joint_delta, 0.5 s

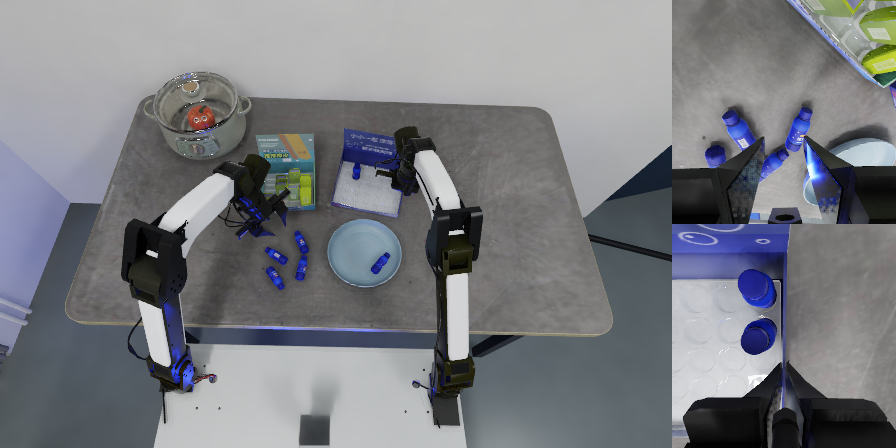R joints 10 136 122 -62 5 21, 512 -234 39, 20 -5 -98, -22 -97 0, 2. L joints -21 113 90 -59 18 -61, 361 107 76, -2 -34 -94, 64 -73 25, 34. Camera -106 -33 981, 47 -1 -88, 2 -100 2

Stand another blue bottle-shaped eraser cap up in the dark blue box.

R500500500500500500499 L535513499393525384501
